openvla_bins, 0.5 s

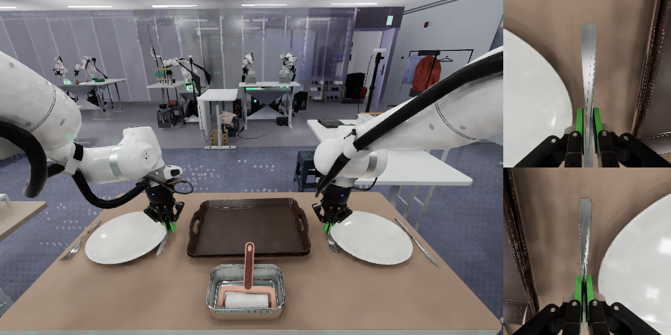R 250 203 777, -12 92 36, 99 10 8, 7. L -275 202 788, 14 92 36, 99 -12 -9, 15. Camera 573, -1 -90 -44

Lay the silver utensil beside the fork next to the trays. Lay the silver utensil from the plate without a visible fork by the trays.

120 139 135 126 132 132 1 138 139 132 128 126 127 1
